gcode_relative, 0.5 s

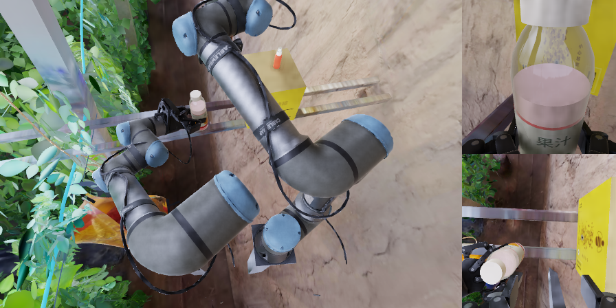R 505 -15 2102, 12 6 -99, 18 -98 -3, 70. L 470 77 1897, 52 -76 -38, -83 -56 0, 59. Camera -164 -15 2672, 50 -3 -87, -7 -100 -1

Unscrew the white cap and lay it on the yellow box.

T1 G91 G1 X-29.3 Y70.1 Z-29.8 A-2.5 B5.5 C-10.1 S69.7
T2 G91 G1 X0.1 Y-0.2 Z0.3 A-0.1 B-0.1 C0.0 S18.7
